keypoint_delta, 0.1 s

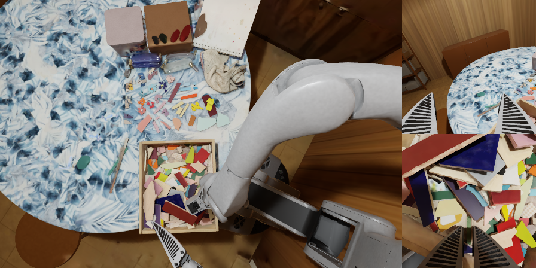R 13 895 -90, -15 99 3, -53 -11 84, 16. L -148 561 -208, -83 37 42, 53 30 79, 119. Camera 954, 0 99 12, 100 0 0

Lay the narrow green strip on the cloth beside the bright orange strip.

R498502501495500504501501496
